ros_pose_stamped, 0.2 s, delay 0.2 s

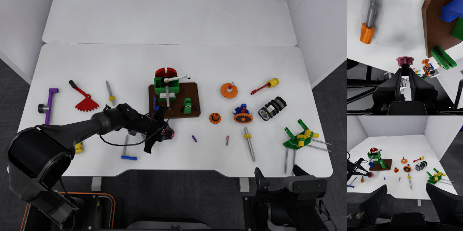R 100 -284 231, 83 8 -55, 8 -100 -3, 100. L 252 10 76, 3 -62 -78, 89 -34 30, 17. Camera -1 3 849, 39 -1 -92, 1 -100 2
right_pose: {position: {x: 0.0996, y: -0.2839, z: 0.2308}, orientation: {x: -0.881, y: -0.026, z: -0.472, w: 0.031}}
right_gripper: {position: 0.0998}
left_pose: {position: {x: 0.2523, y: 0.0102, z: 0.0759}, orientation: {x: 0.802, y: 0.499, z: -0.161, w: 0.286}}
left_gripper: {position: 0.0168}

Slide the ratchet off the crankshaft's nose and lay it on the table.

left_pose: {position: {x: 0.2385, y: 0.0053, z: 0.0625}, orientation: {x: 0.730, y: 0.540, z: -0.319, w: 0.273}}
left_gripper: {position: 0.0000}
